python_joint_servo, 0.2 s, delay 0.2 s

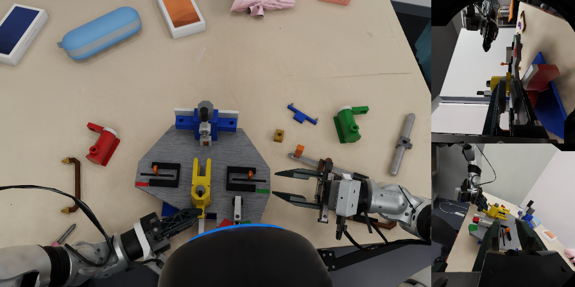R joints -58 -82 104 8 50 -75 19, 234 -106 152, 29 96 -2, 85 -25 46, 26. L joints -65 66 -115 -11 35 -1 56, 221 35 85, 35 -94 0, 0 0 -100, 7. Camera 37 23 696, 46 -5 -89, -11 -99 0
right.servo_j([-1.018, -1.427, 1.814, 0.134, 0.868, -1.317, 0.332])
right.gripper.move(0.026)
left.servo_j([-1.138, 1.156, -2.007, -0.196, 0.606, -0.024, 0.970])
left.gripper.move(0.007)

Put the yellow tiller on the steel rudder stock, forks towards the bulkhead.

right.servo_j([-1.047, -1.484, 1.836, 0.082, 0.889, -1.252, 0.364])
right.gripper.move(0.027)
left.servo_j([-1.140, 1.159, -2.004, -0.199, 0.606, -0.026, 0.971])
left.gripper.move(0.022)
